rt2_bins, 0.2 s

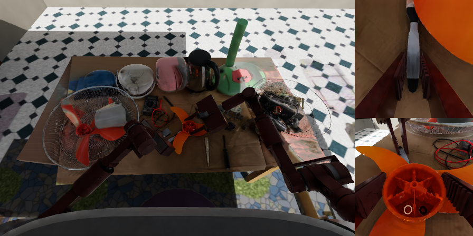R 492 -55 53, -26 82 -51, 95 30 -1, 67. L 424 56 24, 24 -29 -93, -76 -65 1, 15. Base. Head 0 58. Camera 103 1 754, 53 0 -85, 0 -100 0

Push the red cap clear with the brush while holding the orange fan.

0 128 128 128 128 128 128 86 132 133 128 128 128 132 255 128 128 128 128 128
